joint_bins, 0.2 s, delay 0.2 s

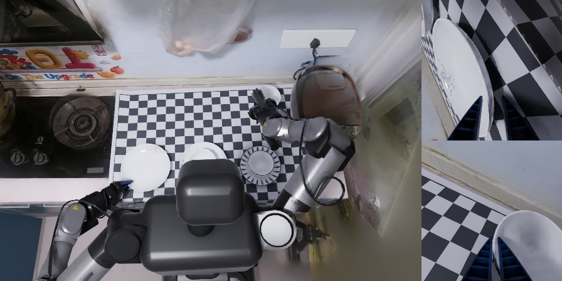R joints 69 -155 -37 -105 14 32 38, 554 -255 77, 79 15 -60, 37 -89 26, 7. L joints 53 56 21 -125 -68 -41 77, 211 320 24, 53 -52 -67, -48 47 -74, 26. Camera -46 -37 1206, 35 0 -94, -4 -100 -1

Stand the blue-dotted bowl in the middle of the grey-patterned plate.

129 131 120 116 151 119 125 0 128 128 128 128 128 128 128 67
